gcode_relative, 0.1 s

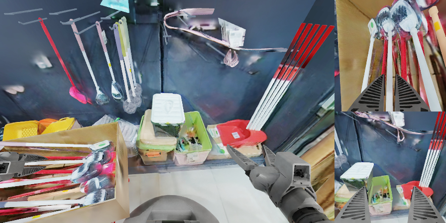R 341 -270 390, 93 -3 -37, -3 -100 1, 119. L 364 604 226, 52 -12 -84, -85 -2 -52, 27. Base. Camera 54 26 825, 75 0 -66, 0 -100 0

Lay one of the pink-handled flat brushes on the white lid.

T2 G91 G1 X1.8 Y0.0 Z-1.5 A0.1 B-0.1 C0.0 S27.1
